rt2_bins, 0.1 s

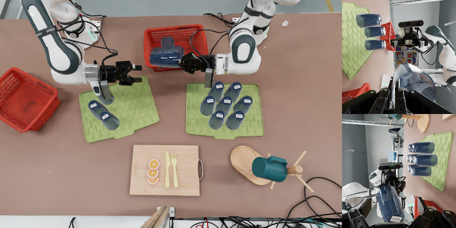R 417 -85 278, -8 98 -16, 3 -16 -99, 90. L 351 59 258, -10 -99 -11, -6 -10 99, 8. Camera 891 64 1040, -35 -3 -93, 0 100 -3

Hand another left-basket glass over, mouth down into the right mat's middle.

0 128 131 129 131 129 127 0 132 130 127 126 130 130 255
